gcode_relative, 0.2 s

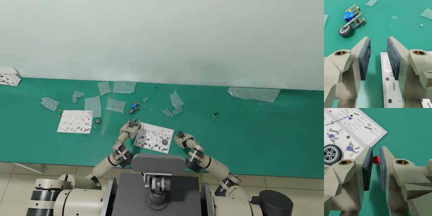R 438 -90 51, 49 30 -82, 53 -85 0, 9. L 515 169 82, 74 -18 -64, -23 -97 1, 20. Camera -28 -13 1274, 48 2 -88, 5 -100 0

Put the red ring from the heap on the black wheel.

T1 G91 G1 X-13.8 Y40.3 Z-6.1 A0.0 B0.0 C2.0 S0.0
T2 G91 G1 X0.0 Y0.0 Z0.0 A0.0 B0.0 C0.0 S21.0
